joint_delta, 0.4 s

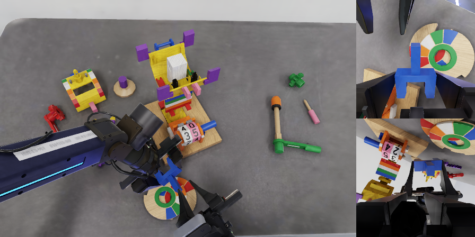R joints 84 73 16 34 54 -4, 169 -34 130, 85 46 -25, -52 76 -38, 29. L joints -42 95 60 -33 20 -78, 222 7 69, -2 -49 -87, -53 74 -41, 60. Camera 8 -2 700, 51 -2 -86, 0 -100 2

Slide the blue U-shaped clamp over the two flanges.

R521575485563522513499 L500500500500500500459
